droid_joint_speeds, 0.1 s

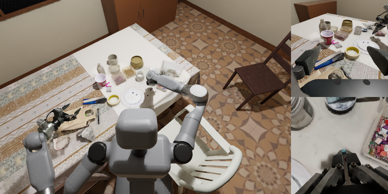R joints -140 -65 102 78 153 -30 59, 654 -60 34, 41 3 -91, 6 -100 0, 10. L joints 135 -52 -122 -120 -74 26 50, 301 452 265, 89 -38 -27, -38 -92 4, 88. Camera -186 -44 1168, 53 3 -85, 3 -100 -1

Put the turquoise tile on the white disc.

[0.00, 0.00, 0.01, -0.01, -0.01, -0.01, 0.00, 0.96, 0.00, 0.00, 0.00, 0.00, 0.00, 0.00, 0.00, 0.00]
